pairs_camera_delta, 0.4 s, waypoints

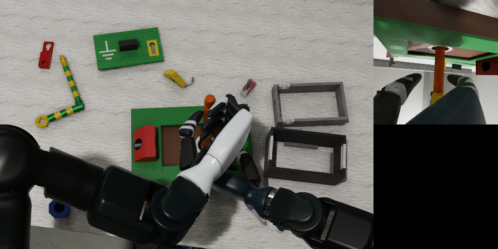R 52 45 955, -26 -64 72, -95 32 -5, 38, tips -6 63 201, 1 116 198, -12 80 139, -35 88 135, -57 99 133. L 34 -25 843, -37 -59 72, 91 -37 16, 16, tips -15 90 186, -7 159 172, 5 111 123, 28 117 119, 51 127 115. Camera 1006, 0 -33 -94

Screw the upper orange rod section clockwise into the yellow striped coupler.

R: position x=-3 y=-1 z=-2 rotation rx=+0.6 ry=-0.9 rz=+0.2 grip=-1 thumb thumb_x=+0 thumb_y=+1 thumb_z=+0 | L: rotation rx=+0.0 ry=-0.1 rz=+0.0 grip=-16 thumb thumb_x=+0 thumb_y=+0 thumb_z=+0 index index_x=+0 index_y=-1 index_z=+0
